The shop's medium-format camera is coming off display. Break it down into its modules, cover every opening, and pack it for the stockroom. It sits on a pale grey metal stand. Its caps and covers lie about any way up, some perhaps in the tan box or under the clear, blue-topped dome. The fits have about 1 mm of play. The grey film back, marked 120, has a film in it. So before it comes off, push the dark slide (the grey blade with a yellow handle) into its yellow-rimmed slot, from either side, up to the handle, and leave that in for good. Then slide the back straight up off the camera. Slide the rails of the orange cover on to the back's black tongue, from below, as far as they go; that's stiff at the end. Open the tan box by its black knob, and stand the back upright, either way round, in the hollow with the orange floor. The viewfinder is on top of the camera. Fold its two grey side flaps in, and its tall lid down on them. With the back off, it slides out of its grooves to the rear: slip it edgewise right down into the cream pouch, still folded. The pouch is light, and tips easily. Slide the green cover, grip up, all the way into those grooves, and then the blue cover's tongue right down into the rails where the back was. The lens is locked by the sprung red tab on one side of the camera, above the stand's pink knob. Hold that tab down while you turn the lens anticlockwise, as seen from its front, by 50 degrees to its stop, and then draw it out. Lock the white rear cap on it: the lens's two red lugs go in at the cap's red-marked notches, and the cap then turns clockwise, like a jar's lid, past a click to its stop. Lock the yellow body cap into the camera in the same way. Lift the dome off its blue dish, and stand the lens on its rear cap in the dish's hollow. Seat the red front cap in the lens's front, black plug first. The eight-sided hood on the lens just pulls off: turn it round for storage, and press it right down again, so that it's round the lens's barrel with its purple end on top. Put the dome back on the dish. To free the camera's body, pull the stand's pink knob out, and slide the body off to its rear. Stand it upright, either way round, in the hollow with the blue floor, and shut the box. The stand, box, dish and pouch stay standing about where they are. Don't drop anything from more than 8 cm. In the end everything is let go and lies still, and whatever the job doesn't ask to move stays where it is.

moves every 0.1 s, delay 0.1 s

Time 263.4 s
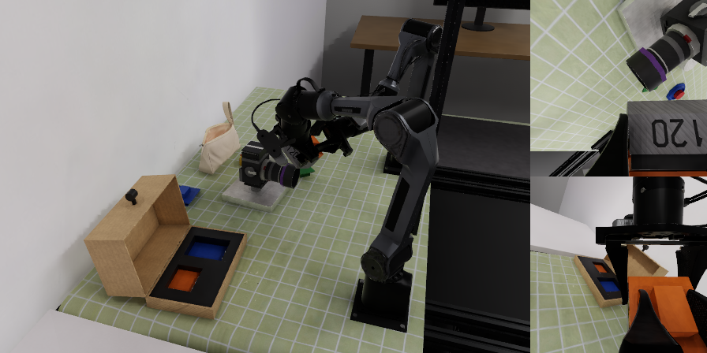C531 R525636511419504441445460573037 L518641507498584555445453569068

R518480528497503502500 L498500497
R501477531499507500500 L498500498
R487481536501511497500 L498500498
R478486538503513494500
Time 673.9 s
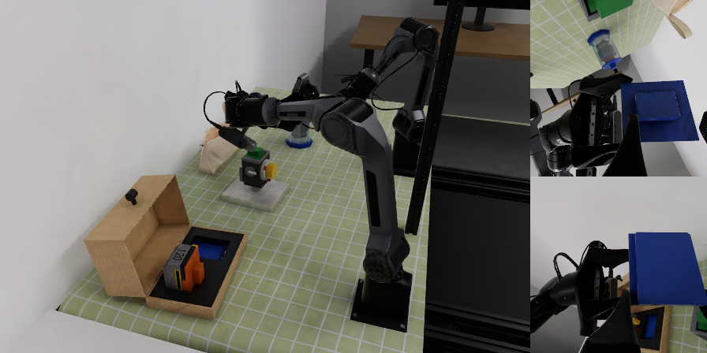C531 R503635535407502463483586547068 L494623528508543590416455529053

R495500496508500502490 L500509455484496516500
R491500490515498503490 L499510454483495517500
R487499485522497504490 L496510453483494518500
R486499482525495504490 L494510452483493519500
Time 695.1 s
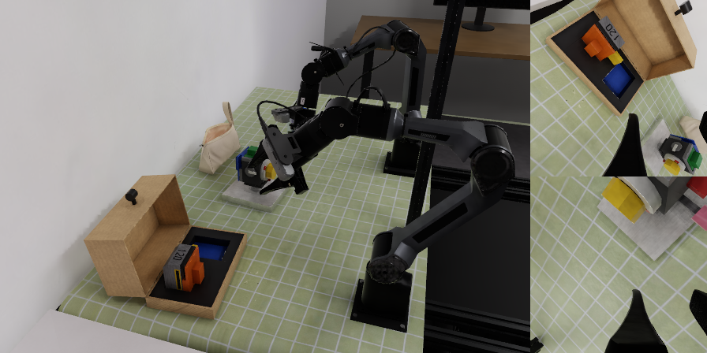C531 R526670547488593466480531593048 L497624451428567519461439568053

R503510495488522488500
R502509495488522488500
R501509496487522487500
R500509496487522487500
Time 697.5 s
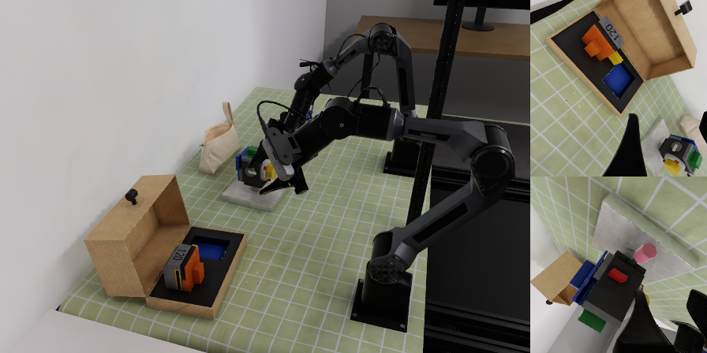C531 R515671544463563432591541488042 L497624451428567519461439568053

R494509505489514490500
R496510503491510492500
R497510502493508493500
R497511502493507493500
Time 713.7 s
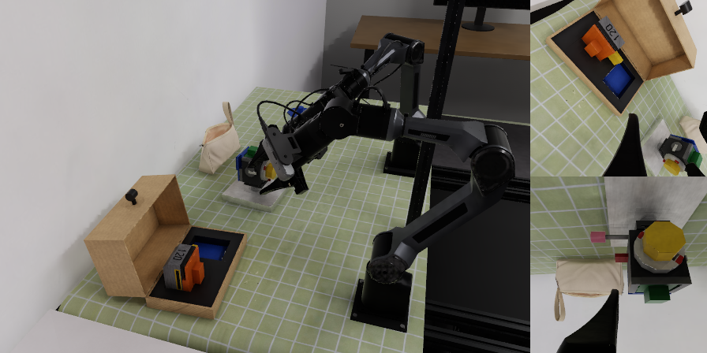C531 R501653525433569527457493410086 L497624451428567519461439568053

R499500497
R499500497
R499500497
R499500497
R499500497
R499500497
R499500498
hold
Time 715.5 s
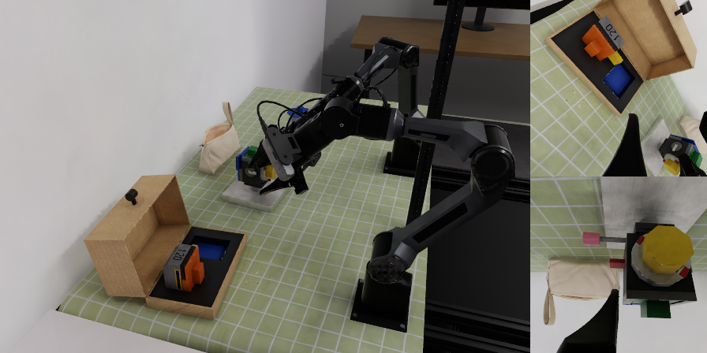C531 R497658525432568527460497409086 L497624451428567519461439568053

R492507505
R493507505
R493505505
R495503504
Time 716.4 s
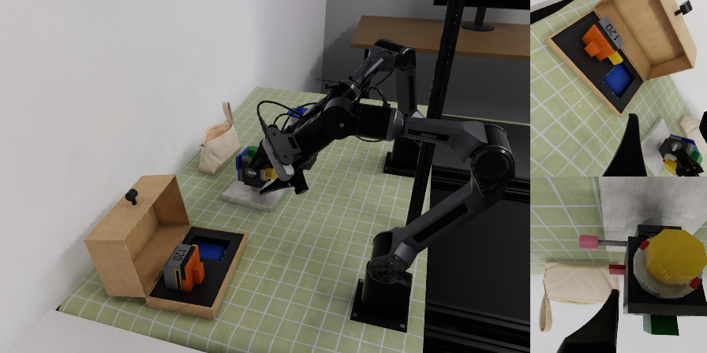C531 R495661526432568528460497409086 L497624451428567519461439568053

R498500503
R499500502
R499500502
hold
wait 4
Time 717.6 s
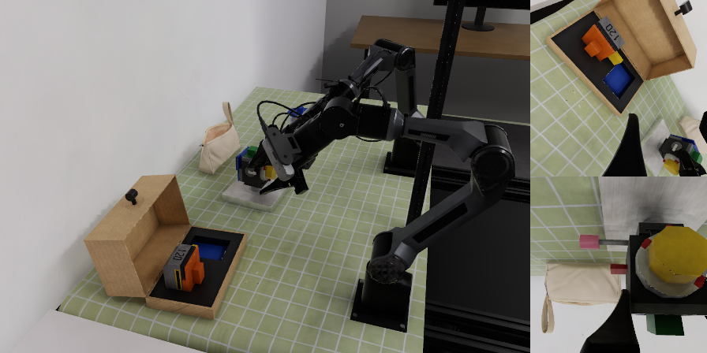C531 R494661527432568528458495409068 L497624451428567519461439568053

R500500499500500500460
R500500500501500499460
hold
hold
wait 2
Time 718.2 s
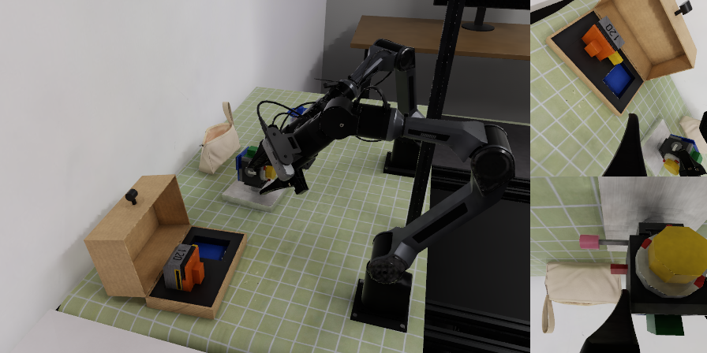C531 R494661527432568528458495409068 L497624451428567519461439568053

hold
hold
hold
R494500502
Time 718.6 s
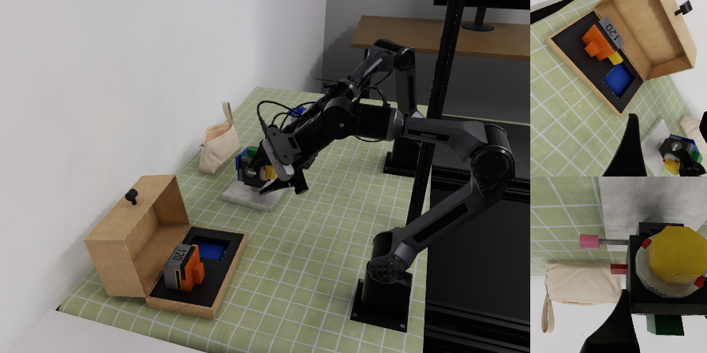C531 R494661527432568528458496409068 L497624451428567519461439568053

R488499506
R483499509
R481499510
R474499513
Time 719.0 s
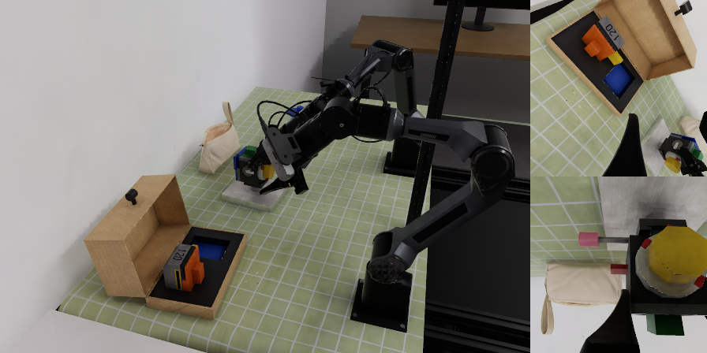C531 R491661528433569528457496410068 L497624451428567519461439568053

R472498514501500501490
R472496514
R472495514
R479486512
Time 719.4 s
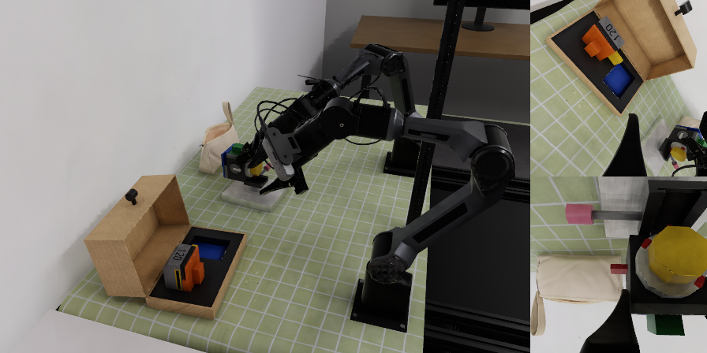C531 R482661532433569529457496410068 L497624451428567519461439568053

R485474510
R500462509494504505490
R513457511489509507490
R520462512484514507490
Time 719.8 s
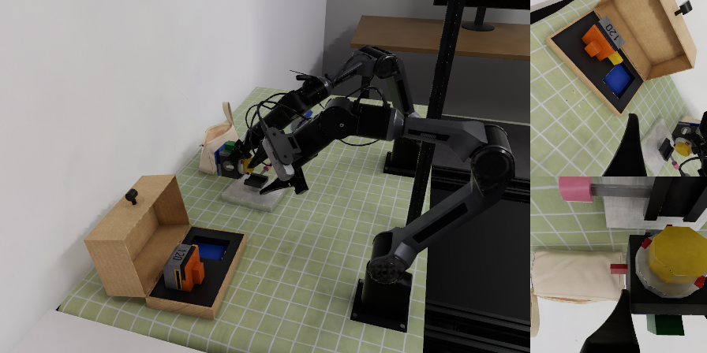C531 R479661534435571528457497410068 L497624451428567519461439568053

R521468512481517507490
R519475511480518506490
R518480509480519505490
R518481507480519505490
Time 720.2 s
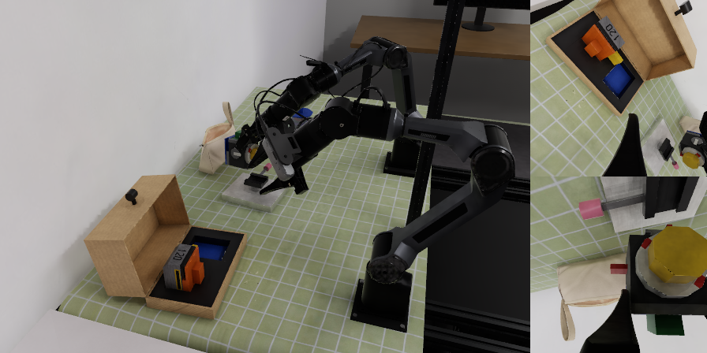C531 R485654538437573527443481420068 L497624451428567519461439568053

R518482506480519505490
R517483506480520505490
R516484505480520504490
R516485504480520504490
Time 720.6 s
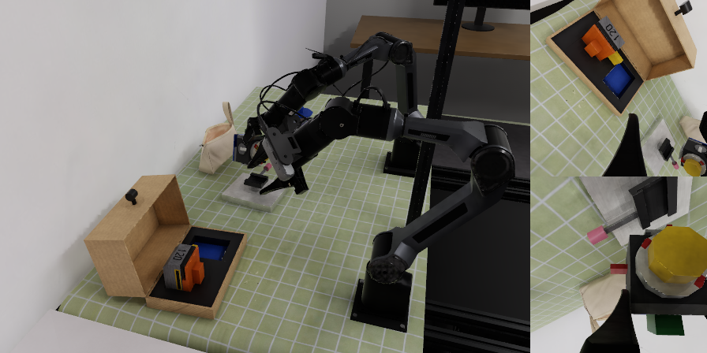C531 R491652541443578525427465441068 L497624451428567519461439568053

R516485504480520504490
R516486503480520504490
R515487503481520504490
R514487502481521503490
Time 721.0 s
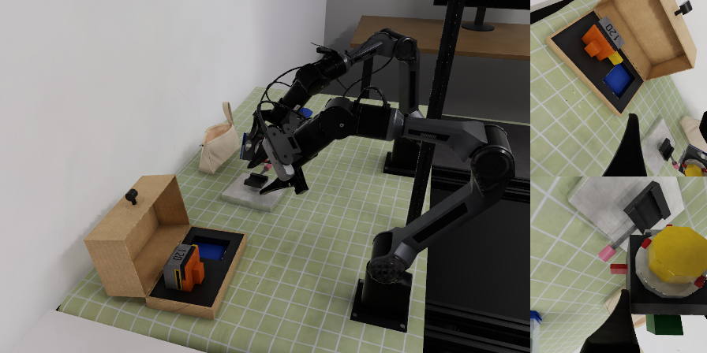C531 R496652543448582522417456466068 L497624451428567519461439568053

R514487501481521503490
R515487500481521503490
R515488500481521503490
R514488499481521502490
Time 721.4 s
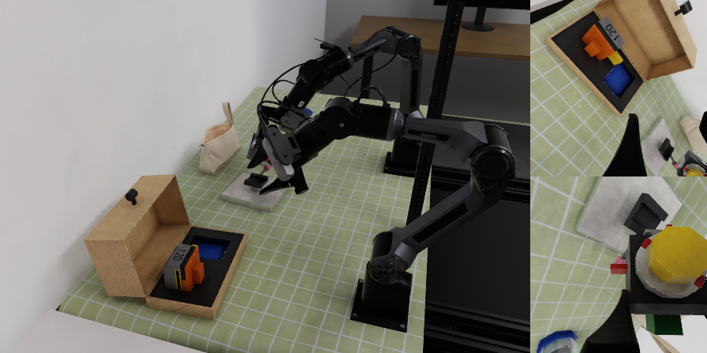C531 R501652545453586518412453493068 L497624451428567519461439568053

R514489499481522502490
R514489498482522502490
R514489498482522502490
R513489497482522501490
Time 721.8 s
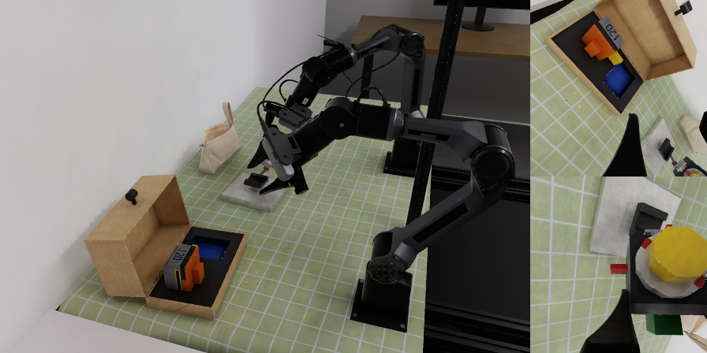C531 R506653545458590513413456522068 L497624451428567519461439568053

R513488497482522501490
R513488497482522501490
R513489496482522501490
R513489496482522500490 L501498508499506504506
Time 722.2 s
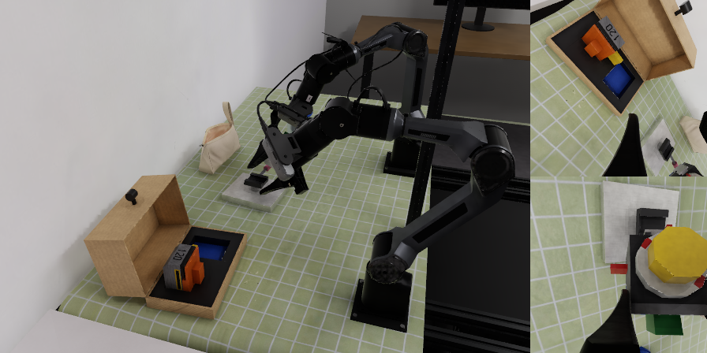C531 R511654545462592508419463545068 L497624451428567519461439568053

R512489495483522500490 L501495517498511507506
R512489494483522500490 L502493526497517511506
R512489494483523499490 L503493532497520513500
R512489494483523499490 L505494534497522514505
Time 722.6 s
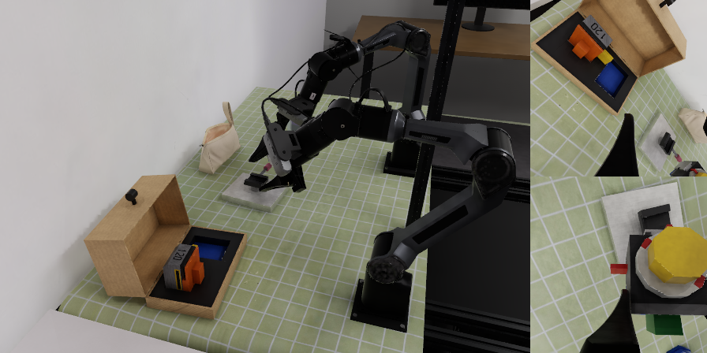C531 R517655545467595501433476570068 L498623456426563526474438574060

R512489494483523499490 L507495535497522514500
R512489493483523498490 L509496535497522514500
R512489493483523498490 L510496535497521515500
R511488492484523498490 L511496534497521515500
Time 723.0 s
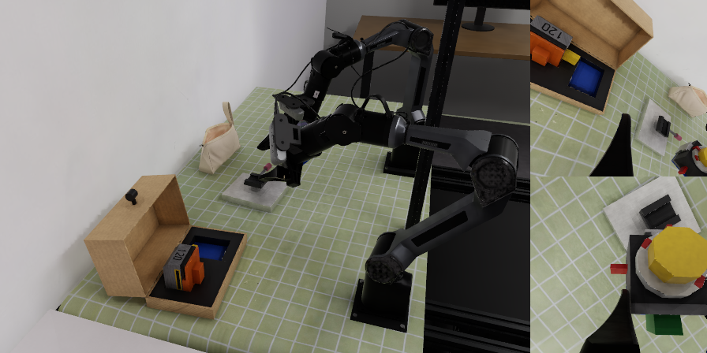C531 R522656543472596494451491587068 L501623467426553541502440580064

R511488492484523497490 L513495534497521516500
R511488492484523497490 L515495533498520516506
R511488492484522496490 L516495533498520516506
R511489491484522496490 L518496531498519517506
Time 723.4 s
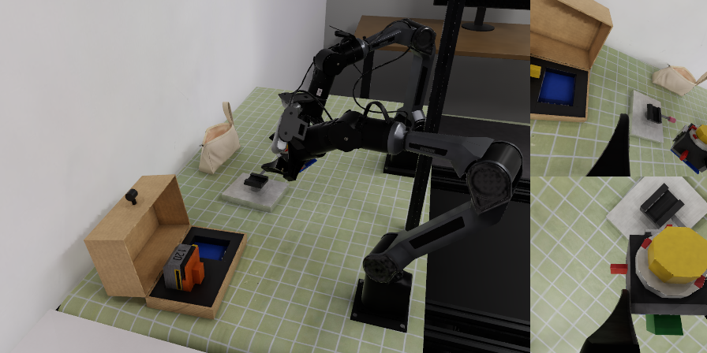C531 R527656541476596487473506596068 L507623477430544557530446579068

R511488491484522496490 L519496530498519517500
R511488491485523495490 L521497529499519518500
R510487491485523495490 L522497528498519519500
R510488490485523494490 L524497527499518519505
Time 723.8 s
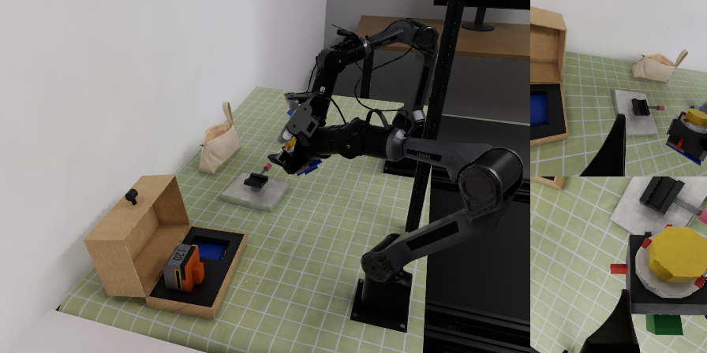C531 R532656538479595479497521598068 L514624486437534570555456571072

R510488490485523494490 L525497525500517519505
R510487490485522494490 L527499523500517519500
R510487490485522493490 L527499521499516520500
R510487490485522493490 L528500519499515521505
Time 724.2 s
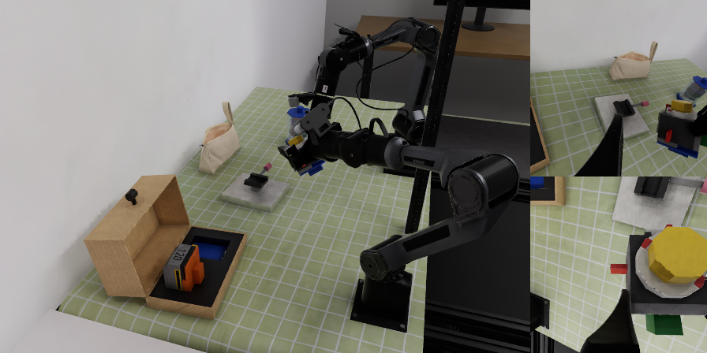C531 R536655535482594471523533592068 L523625494447523581576470558076

R510487490485522492490 L528501518499515521505
R510487489485522492490 L527503515499513520505
R509486489486522491490 L527505513500512519500
R509486489486522491490 L525507511499511519500
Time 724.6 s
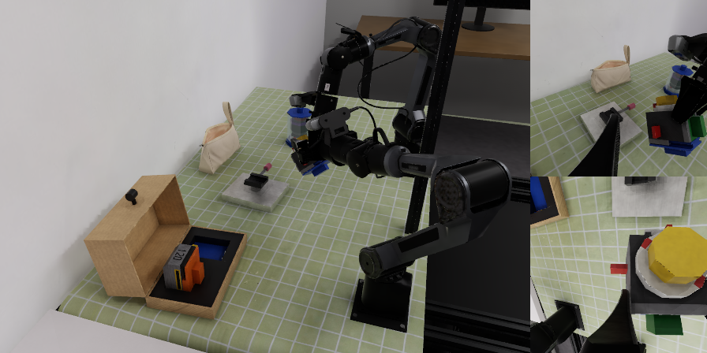C531 R540654531484592463547540579068 L533626498458513590590490543082

R509486489486522491490 L525509510499510518500
R509486489486521490490 L523511509498509517500
R509486489486521490490 L522514508497508517500
R508486489486521489490 L520517507496507515500
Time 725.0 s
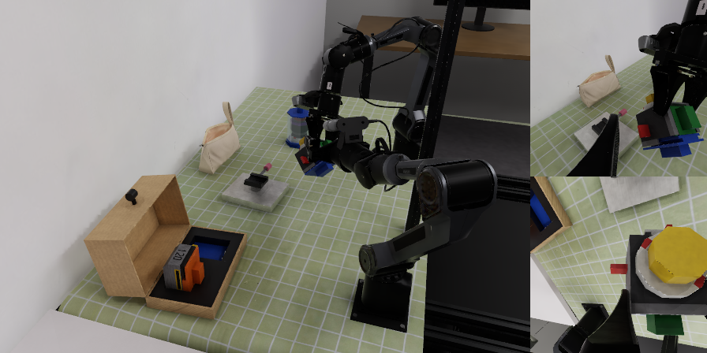C531 R543653527486589456568541561068 L541630501468507594594510532083

R508486489486521488490 L519518506495507514500
R506488492489515492490 L512513504497504509500
R506488493491512494490 L508514503496503506500
R505488493492511495490 L505515503496502504500
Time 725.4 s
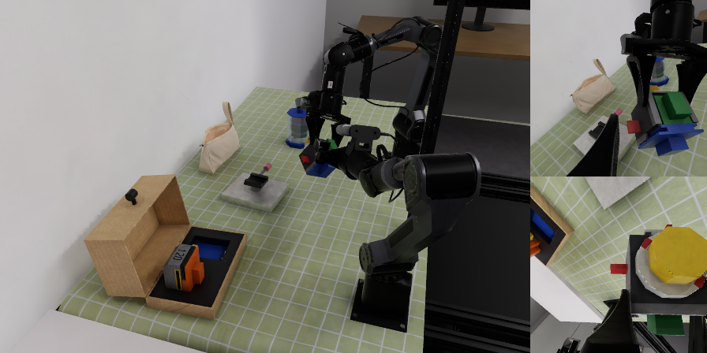C531 R545651523487585449583537542068 L547635502474507596594525524083

R505488493492511494490 L505516503495502503500
R505489493492510495490 L505515503495502503500
R505490495494507497490 L503510503497501502500
R504491495494507497490 L503508502498501502500
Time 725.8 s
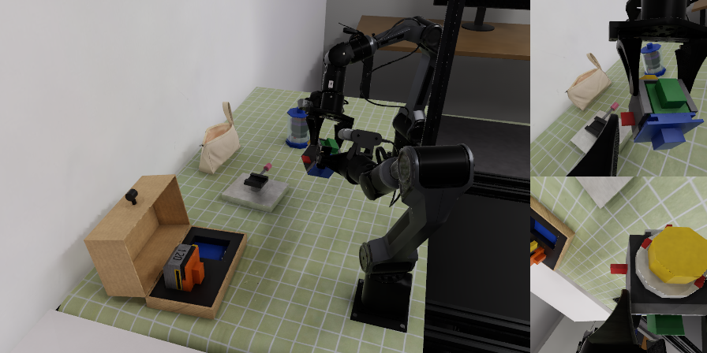C531 R546650521488584446589533532068 L548641503476512596593530520083

R503491495494508496490 L502508502498501502500
R503491494493509494490 L503510502497501501500
R503492493493509494490 L503511502497501501500
R504493493493508494490 L503510502497501502500
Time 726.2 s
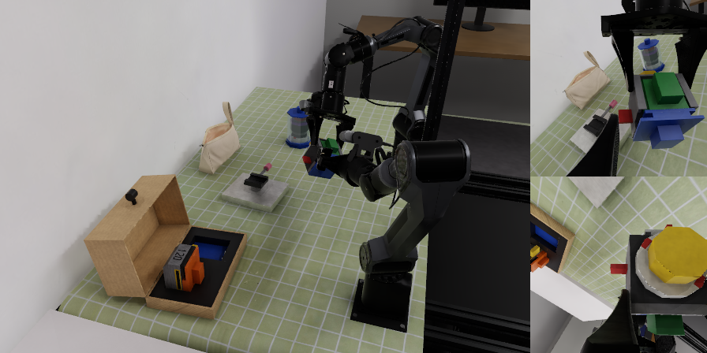C531 R546649520488583445592531526068 L548643504476514596593532519083

R503494495495506496490 L502507501
R503494496496504497490 L501504501
R502494497497502499490 L501502500
R502495497497502499490
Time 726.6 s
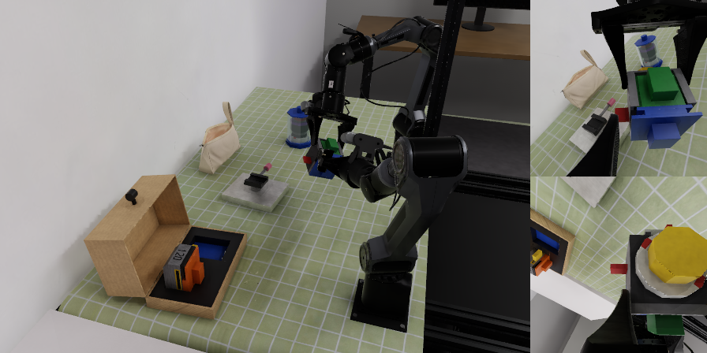C531 R547649519488581443594527519068 L549645504477516596592535516083

R502494497497502499490
R502494497497502499490
R502495497497502499490
R502495497497501499490
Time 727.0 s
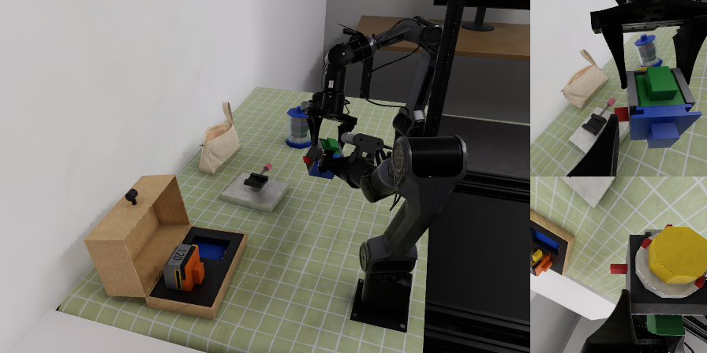C531 R547649519489581443594527519068 L549645504477516596592535516083

R502495497497501499490
R502495497497501499490
R502494497
R502494497
R502494497
R502494497
R502494497
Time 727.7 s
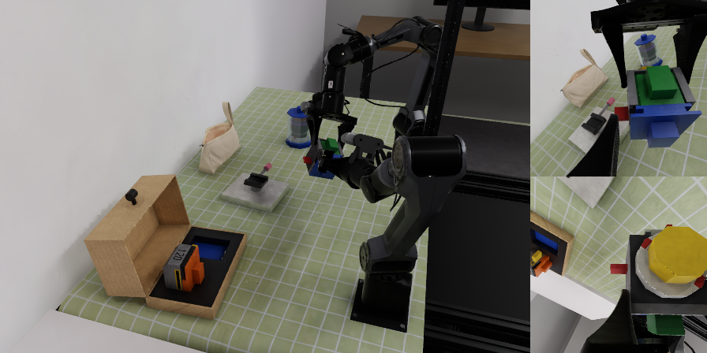C531 R547649519489581442595526519068 L549645504477516596592534517083

R502495497
R502495498
R501496499
R501497500
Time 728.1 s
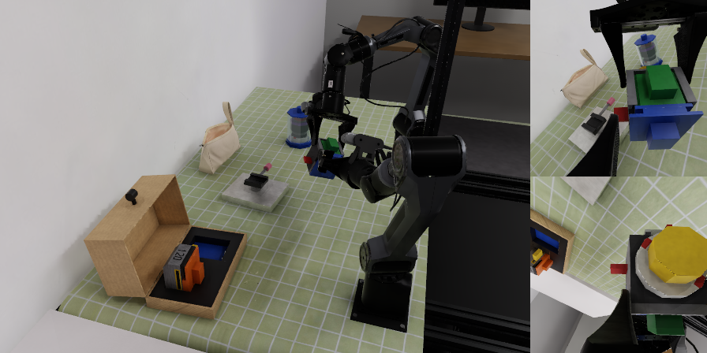C531 R547648518489580441595526518068 L549645504477516596592534517083

R501497500
R501497500
R501497499
R501497499
R501497500
R501497500
R501497499 L497503508500500499500
R501497499 L496505515
R501498500 L495504519501500498500
R501498500 L496499516503500499500
R501498499 L496497514503500499500
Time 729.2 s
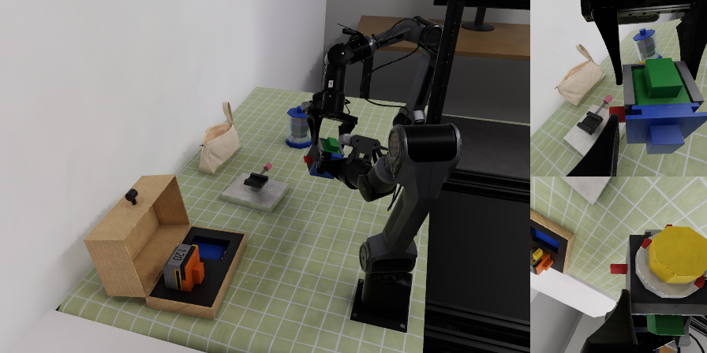C531 R547648518489580441595526518068 L549648507477518596593533516083

R501497499 L496497512
R501497500 L496496512
R500497500 L496497511
R501498500 L497496508
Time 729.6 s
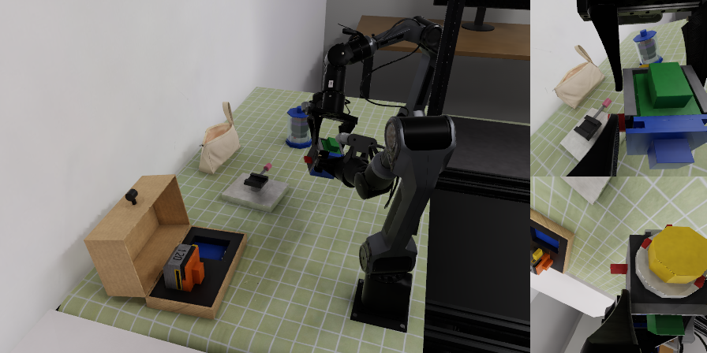C531 R547648518489580441595526518068 L548649510477518596593533516083

R500498499 L497496508
R500498499 L497496509
R500498500 L497496509
R500497500 L497495507
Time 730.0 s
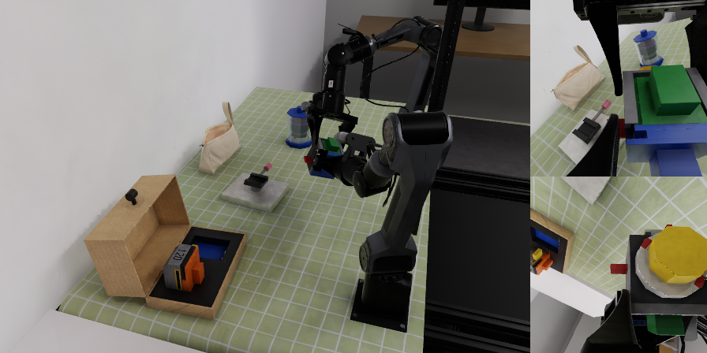C531 R547648518489580441595526518068 L547649513477518596593533516083

R500497499 L498495504
R500498499 L498495503
R500498499 L498495502
R500497500 L498495502
R500497499 L499495502
R500498499 L499495503
R500498499 L499495503
R500498500 L498495502
R500497499 L498495502
R500498499 L499496502
R500498499 L499496502
R500497500 L499495502
R500497500 L499496502
R500498499 L499496502
R500498499 L499496502
R500498499 L498496502
R500497499 L498496502
R500497499 L499496502
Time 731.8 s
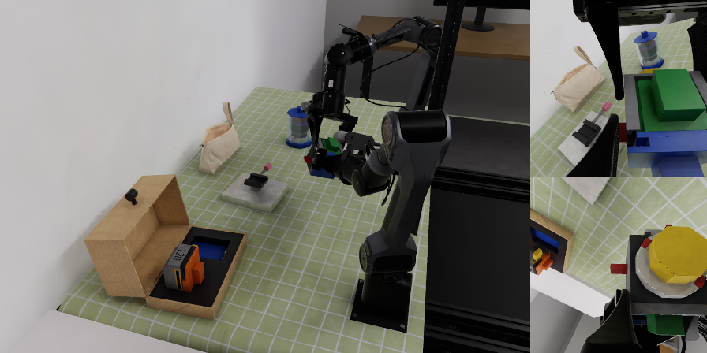C531 R547648518489580441595526518068 L547649514477517596593533516083

R500498499 L499496502
R500498499 L499496502
R500498500 L499497502
R500498499 L499497501
R500498499 L499497501
R500498499 L499497501
R500498500 L499497501501500499460
R500498500 L499497501501500499460
R500498499 L500497501501500499460
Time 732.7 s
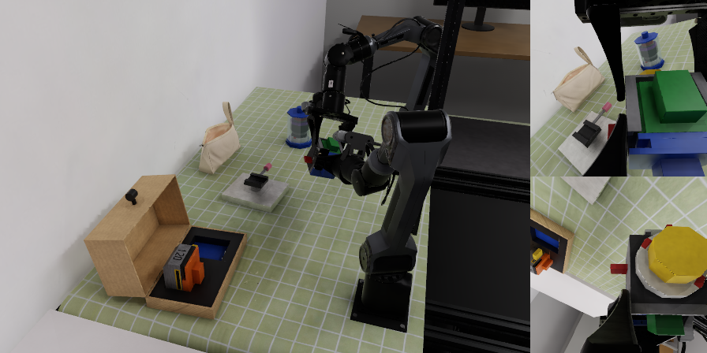C531 R547648518489580441595526518068 L547649514477517596593533517069

R500498499 L500497501501500499460
R500498500 L500498501501500499460
R500498499 L500498501501500499460
R500498499 L500497501
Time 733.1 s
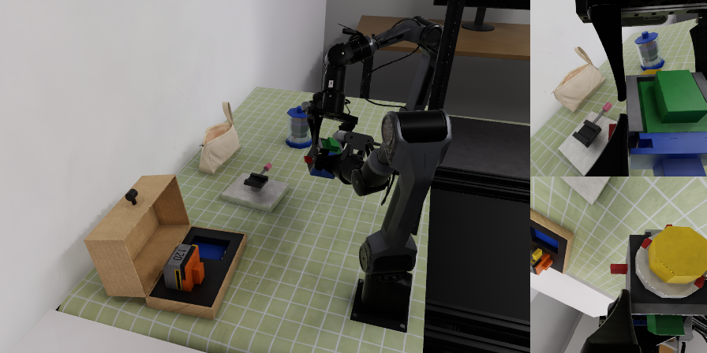C531 R547648518490580441595526518068 L547649514477517596593532517068

R500498499 L500497501
R500498500 L500497501
R500498499 L500497501
R500498499 L500498501
R500498500 L500498501
R500498499 L500498501
R500498499 L500498501
R500498500 L500498501
R500498499 L500498501
R500498499 L500498501
R500498499 L500498501
R500498499 L500498501
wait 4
R499499500500501501515
R499499500500501501515
R499499500500501501513
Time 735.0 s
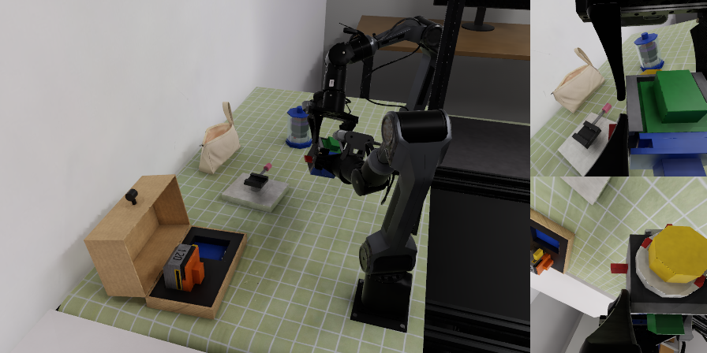C531 R547648519489580441595526517069 L547649514477517596593532516068

R500505501 L499495501502500503490
R500508502 L499493501502500504490
R500508502 L499493501502500504490
R500508502502500498500 L499493501502500503490
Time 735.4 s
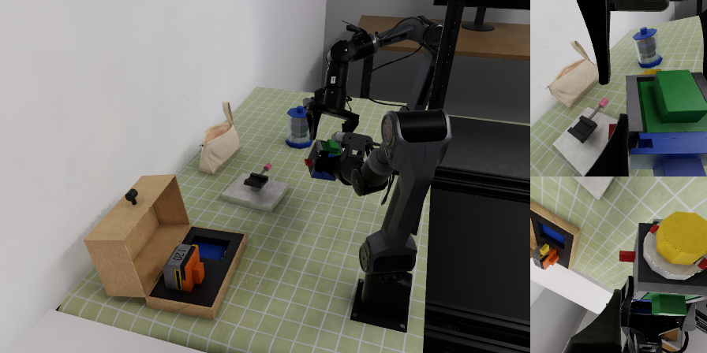C531 R547645518486578439594529516082 L547650514477519595594529516068

R502500508500499501500 L499493501503500503490
R503491515498499504500 L499493501503500503490
R505484520496499506500 L499493501502501504490
R506482523495500507500 L500495501502501503490
